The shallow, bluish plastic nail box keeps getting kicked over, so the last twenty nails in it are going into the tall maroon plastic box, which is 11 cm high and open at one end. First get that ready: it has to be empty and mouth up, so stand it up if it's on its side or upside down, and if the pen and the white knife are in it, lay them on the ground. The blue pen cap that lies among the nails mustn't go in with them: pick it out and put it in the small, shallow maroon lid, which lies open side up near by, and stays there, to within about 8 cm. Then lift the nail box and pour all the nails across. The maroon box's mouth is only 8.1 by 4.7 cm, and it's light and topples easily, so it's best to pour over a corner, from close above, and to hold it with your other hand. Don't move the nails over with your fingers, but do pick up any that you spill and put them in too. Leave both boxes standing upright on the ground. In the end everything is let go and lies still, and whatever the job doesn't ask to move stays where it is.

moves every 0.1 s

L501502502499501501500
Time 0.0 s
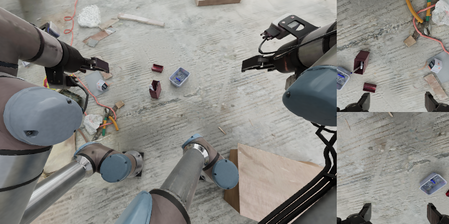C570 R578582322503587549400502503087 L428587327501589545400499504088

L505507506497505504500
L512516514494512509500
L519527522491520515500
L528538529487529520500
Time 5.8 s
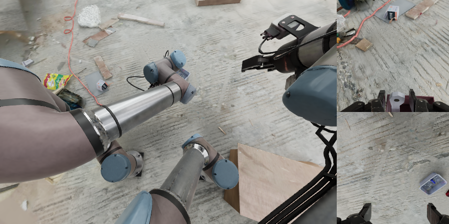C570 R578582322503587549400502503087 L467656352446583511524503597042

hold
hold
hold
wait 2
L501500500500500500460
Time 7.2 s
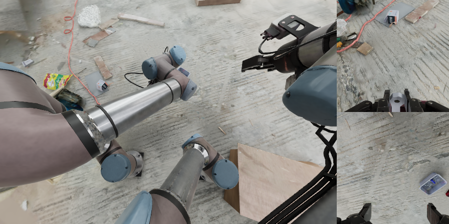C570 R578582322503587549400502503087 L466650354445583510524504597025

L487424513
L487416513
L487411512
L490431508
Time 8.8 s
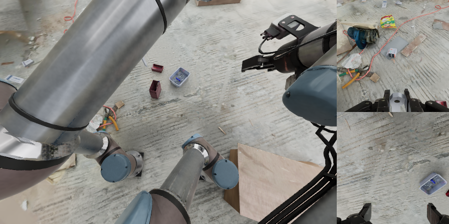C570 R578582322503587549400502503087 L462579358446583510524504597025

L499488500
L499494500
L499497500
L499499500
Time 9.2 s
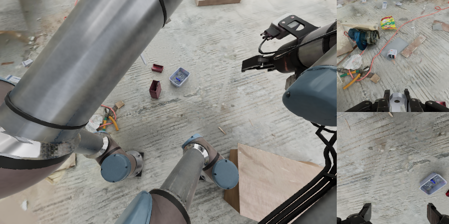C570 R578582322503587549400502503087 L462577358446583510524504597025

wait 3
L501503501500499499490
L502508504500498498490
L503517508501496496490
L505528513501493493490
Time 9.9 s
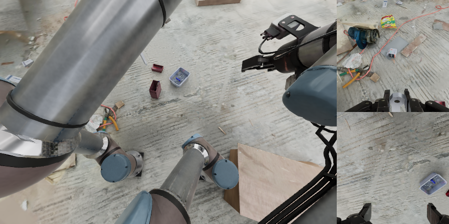C570 R578582322503587549400502503087 L462578358447584510523503597025

L506540518501490490490
L507552523501487487490
L507562529502484484490
L506572534502482481490
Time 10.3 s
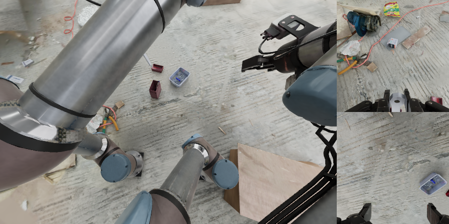C570 R578582322503587549400502503087 L463590364455589506513500599025

L504579539503480479490
L502585543504478477490
L498590546504477475490
L494593548505476474490
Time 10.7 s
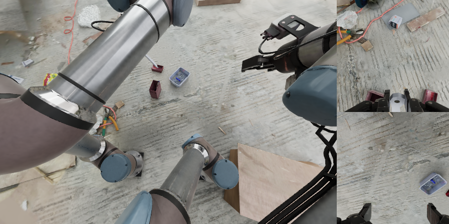C570 R578582322503587549400502503087 L464609374472596502495497600025

L489594548506476473490
L484594548507476472490
L479592546508476471490
L473588543509477471490
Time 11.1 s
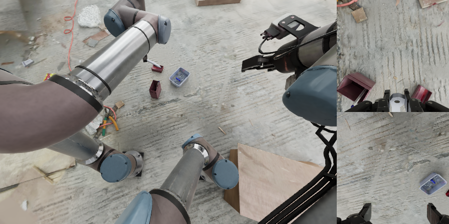C570 R578582322503587549400502503087 L461632386494600504474495596025

L468583539510477471490
L463577534511478471490
L460570528511480472490
L457563522512481473490
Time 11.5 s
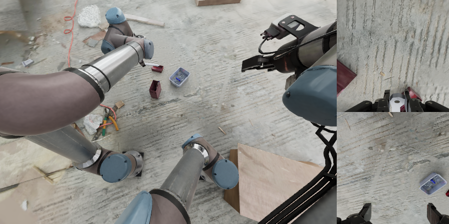C570 R578582322503587549400502503087 L453651395517598513455496589025

L456556515512483474490
L455549509512484476490
L456542503512485478490
L458535498512487480490
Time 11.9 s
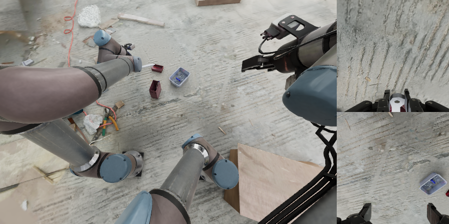C570 R578582322503587549400502503087 L442664398534590526443498582025

L461529493511488482490
L465523490511490484490
L469518488510492486490
L474513488508494488490
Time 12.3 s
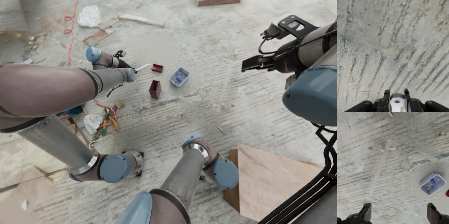C570 R578582322503587549400502503087 L433669396543582538435499576025

L480510489506495490490
L486507492504497493490
L491505494503498496490
L495503496502499498490
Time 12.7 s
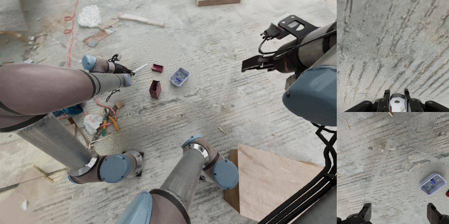C570 R578582322503587549400502503087 L429671394547577543433500574025

L498502498
hold
hold
hold
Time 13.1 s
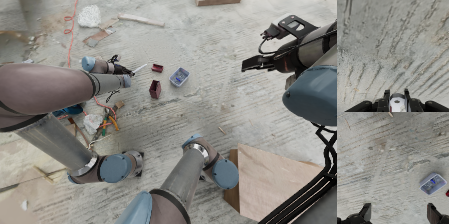C570 R578582322503587549400502503087 L428671394547577544433499574025

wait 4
L500505500
L500509500
L500513500
L500515500
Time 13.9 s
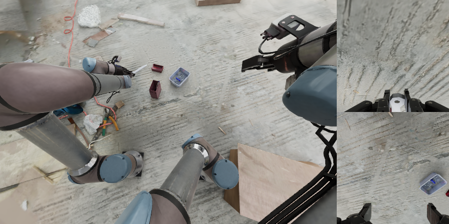C570 R578582322503587549400502503087 L428673394547577543433500574025

L500516500
L500515500
L500513500
L500511500
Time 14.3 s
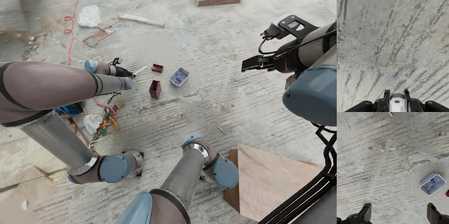C570 R578582322503587549400502503087 L428677394547577543433500574025

L500510500
L500510500
L500509500
L500509500
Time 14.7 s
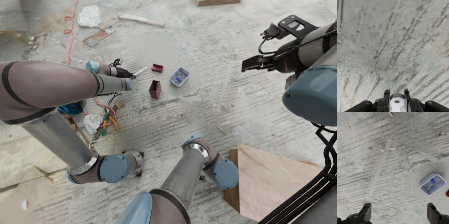C570 R578582322503587549400502503087 L428679394547577543433500574025

L500508500
L500507500
L500506500
L500505500
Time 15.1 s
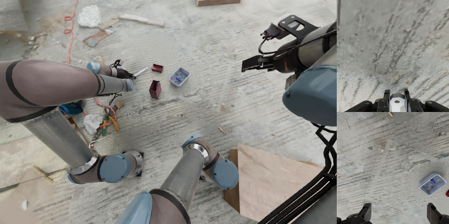C570 R578582322503587549400502503087 L428681394547577543433500574025

L500505500
L500505500
L500504500
L500504500
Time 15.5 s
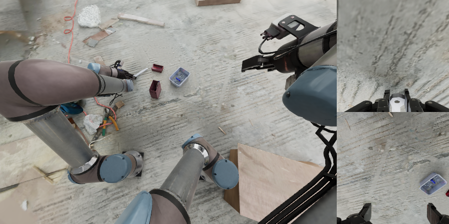C570 R578582322503587549400502503087 L428682394547577543433500574025

L500504500
L500504500
L500504500
L500504500
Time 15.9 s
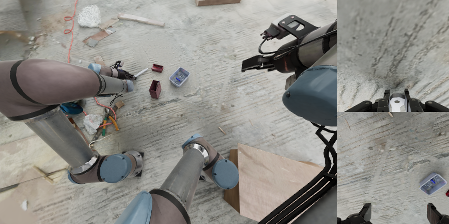C570 R578582322503587549400502503087 L428683394547577543433500574025

L500504500
L500504500
L500503500
L500502501
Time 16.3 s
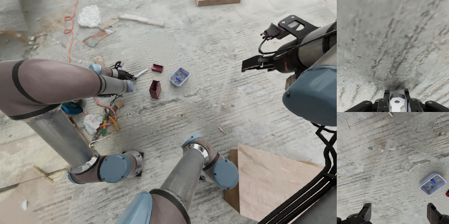C570 R578582322503587549400502503087 L428684394547577543433500574025

hold
hold
hold
L500499501500500500514
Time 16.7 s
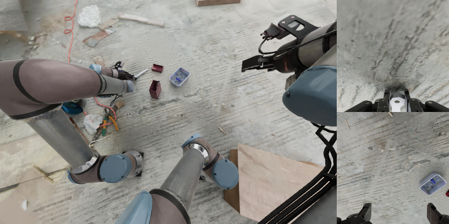C570 R578582322503587549400502503087 L428685394547577543433500574025

L500499501500500500513
L500499500500500500513
L500499500500500500513
L500491499500500500507
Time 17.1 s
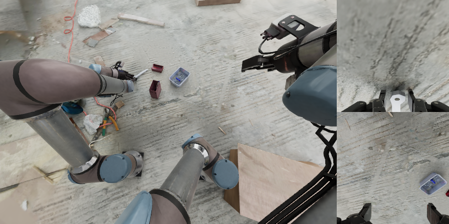C570 R578582322503587549400502503087 L428685394547577543433500574038

L500482500
L500467500
L500455500
L500461500
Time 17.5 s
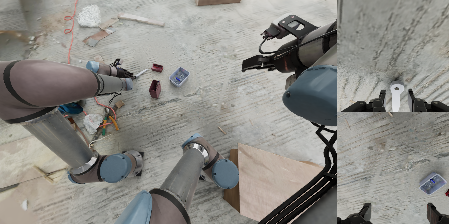C570 R578582322503587549400502503087 L428678394547577543433500574038

L500471500
L500482500
L500490500
L500496500
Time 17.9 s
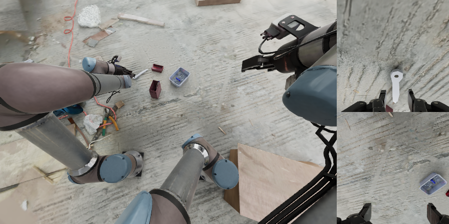C570 R578582322503587549400502503087 L428672394547577543433500574038

hold
L500502500
L500503500
L500503500
L500503500
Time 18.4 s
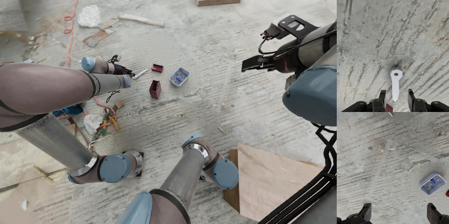C570 R578582322503587549400502503087 L428672394547577544433499574038

L500504500
L500503499
L500502499
hold
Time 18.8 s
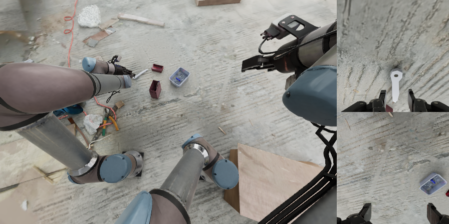C570 R578582322503587549400502503087 L428673394547577544433500574038

hold
L504498499499501500500
L516493497498505502500
L534486494497511506500
L554475488497518510500
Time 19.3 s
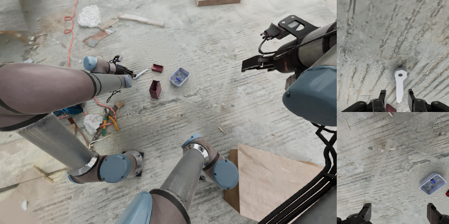C570 R578582322503587549400502503087 L432672393547578540435500576038

L571466480496525513500
L585458469495531516500
L592452457495535518500
L593448445495539519500
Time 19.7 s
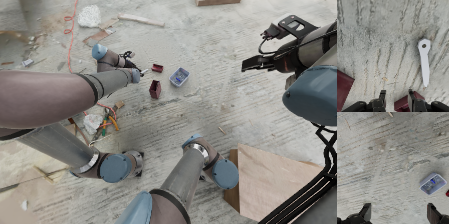C570 R578582322503587549400502503087 L451664386545586526456497590038

L588447436495540520500
L578448431495540519500
L565451431496537517500
L551458438497532514500
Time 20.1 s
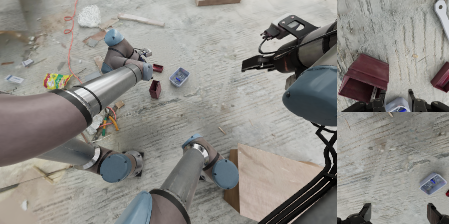C570 R578582322503587549400502503087 L471652370536593508487496599038

L535467452498524511500
L522477468499516507500
L512486482499509504500
L506491491500505502500
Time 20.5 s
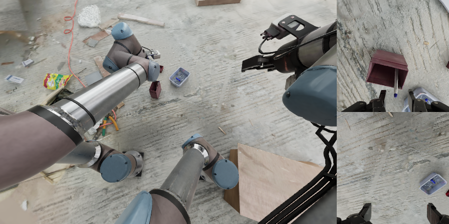C570 R578582322503587549400502503087 L477646361530595501504498600038

L503494496
L502496498
L501496500
L501497500
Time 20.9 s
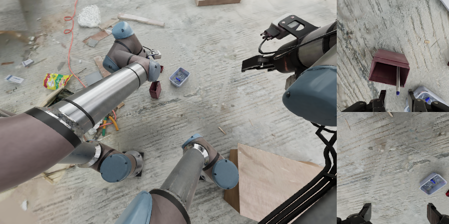C570 R578582322503587549400502503087 L478646360530595501505498600038

L501498501
hold
hold
hold
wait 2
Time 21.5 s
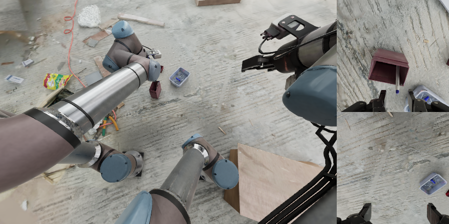C570 R578582322503587549400502503087 L478645360530595501506497600038

L501505500500500500486
L502509501501500500486
L503513501501500500486
L504516500501501500490
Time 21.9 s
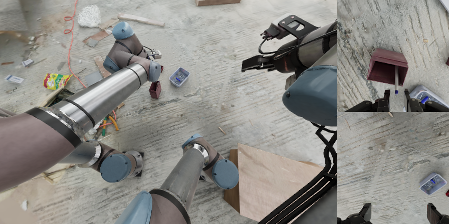C570 R578582322503587549400502503087 L478646361530595502505496600024

L504516500502501500500
L504516499
L503514499
L502513499
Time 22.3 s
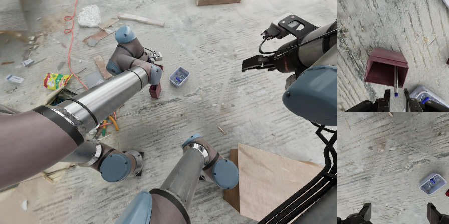C570 R578582322503587549400502503087 L479649361530595503506495600024

L502512499501500500500
L502511500
L502510500
L502510500501500499500
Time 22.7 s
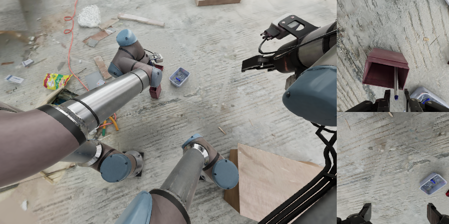C570 R578582322503587549400502503087 L480652361530595504506494600024

L502509499
L502508499
L502508499
L501507499
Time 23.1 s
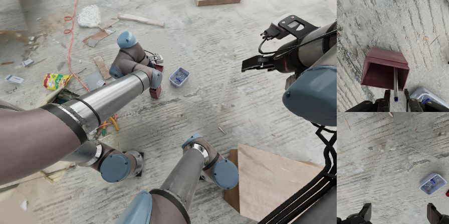C570 R578582322503587549400502503087 L480653361531595505506493600024

L501507499500501500500
L501507499
L501506499
L501506499
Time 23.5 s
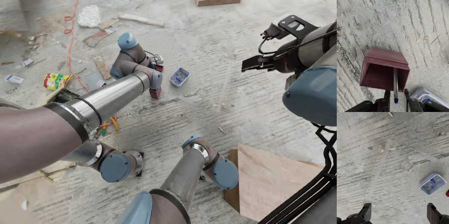C570 R578582322503587549400502503087 L481654361531595505506492600024

L501506499
L501506499
L501506499501500500500
L501506499
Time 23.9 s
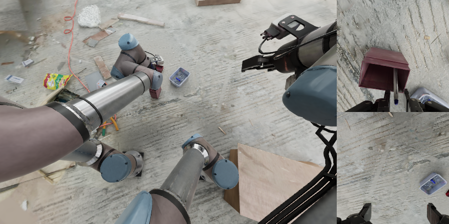C570 R578582322503587549400502503087 L481655361531595505507492599024

L501506499
L501506499
L500505499
L500504499
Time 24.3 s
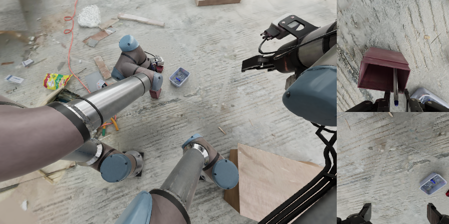C570 R578582322503587549400502503087 L481656362531595506507491599024

L500503499
L500503498
L500502498
L500502498
hold
